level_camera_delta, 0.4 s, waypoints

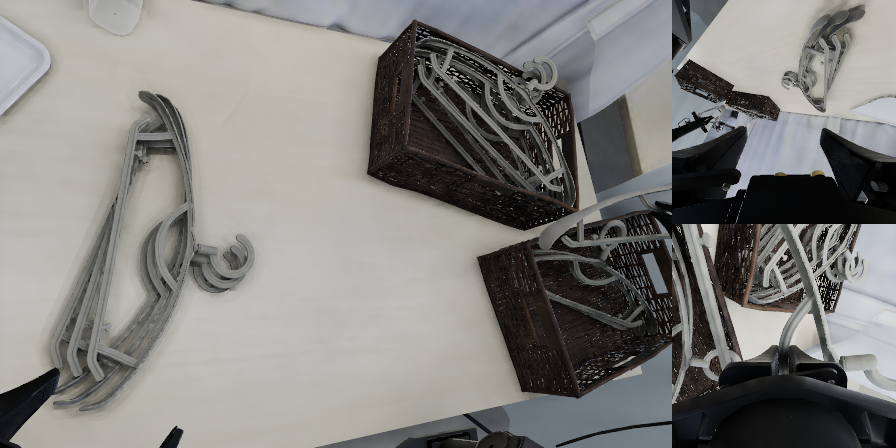R 785 418 255, 7 75 66, -14 -65 75, 10. L 25 438 -27, 51 57 65, -86 28 42, 99. Camera 684, 43 85 31, 89 -45 0

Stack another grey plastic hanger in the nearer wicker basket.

R569529432498540509490 L500500500500500500501
